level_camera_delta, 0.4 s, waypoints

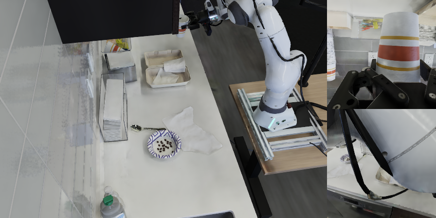R 98 955 1459, -97 18 -16, 17 3 -98, 79. Camera 1284, 0 77 64, 100 0 0

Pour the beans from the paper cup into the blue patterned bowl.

R504497489497498497501
